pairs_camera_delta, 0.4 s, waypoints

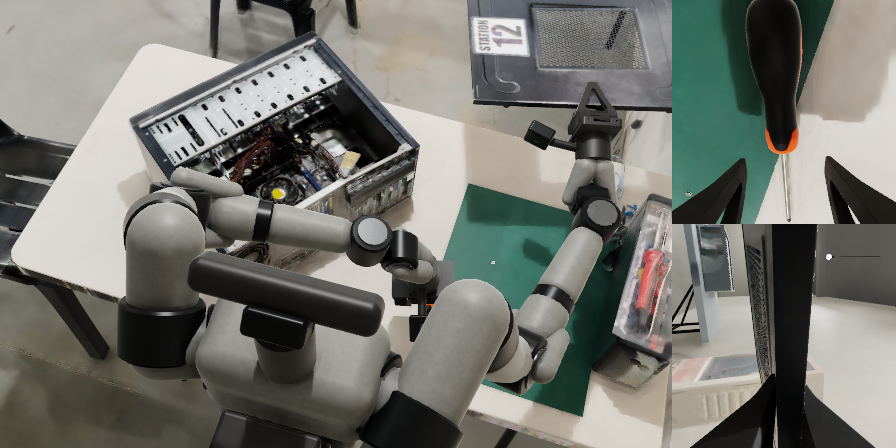R 431 -226 1249, 8 -94 32, -2 -32 -95, 11. L 158 134 1302, 16 48 86, -99 3 17, 51. Camera 1242, 0 -51 -86

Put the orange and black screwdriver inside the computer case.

R: position x=+0 y=+0 z=+0 rotation rx=-0.1 ry=+0.0 rz=+0.0 grip=-11 | L: position x=+9 y=+15 z=+30 rotation rx=-0.3 ry=-1.0 rz=-2.3
